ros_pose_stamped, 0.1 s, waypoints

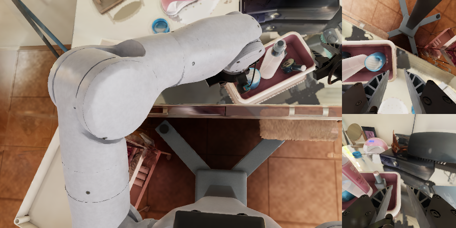R 479 -263 104, 73 39 -55, 47 -88 0, 30. L 391 -20 109, 0 1 -100, -47 88 1, 33. Camera 146 -3 877, 18 19 -97, 5 -98 -18
right_pose: {position: {x: 0.4792, y: -0.2631, z: 0.1044}, orientation: {x: -0.854, y: -0.215, z: -0.459, w: 0.116}}
right_gripper: {position: 0.0304}
left_pose: {position: {x: 0.3912, y: -0.0203, z: 0.1094}, orientation: {x: -0.242, y: 0.970, z: 0.004, w: 0.003}}
left_gripper: {position: 0.0332}

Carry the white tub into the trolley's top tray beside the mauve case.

right_pose: {position: {x: 0.4922, y: -0.2559, z: 0.0868}, orientation: {x: -0.857, y: -0.211, z: -0.457, w: 0.112}}
right_gripper: {position: 0.0271}
left_pose: {position: {x: 0.3948, y: -0.0310, z: 0.0855}, orientation: {x: -0.244, y: 0.970, z: 0.003, w: 0.002}}
left_gripper: {position: 0.0324}
